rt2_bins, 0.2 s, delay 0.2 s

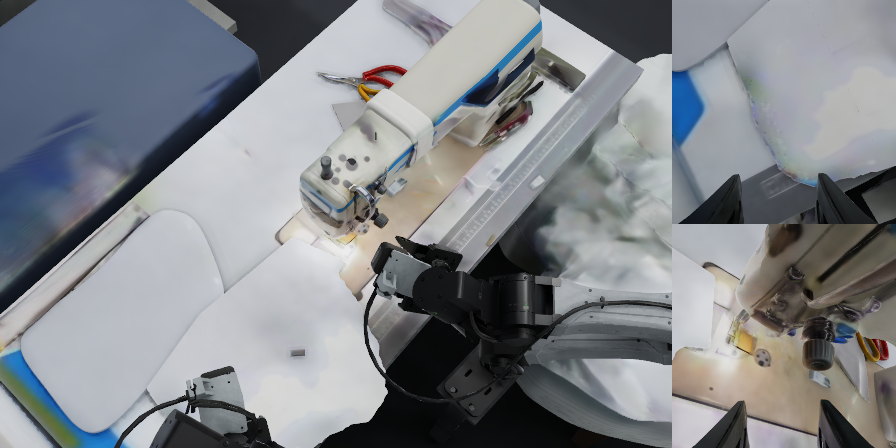R 210 -153 130, 87 -13 -47, 21 -78 59, 37. L 177 213 181, 47 -5 -88, -40 -90 -16, 39. Camera -27 206 1128, 31 -30 -90, -70 -72 0

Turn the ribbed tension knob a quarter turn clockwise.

0 129 129 128 128 129 128 157 128 128 128 128 128 128 152
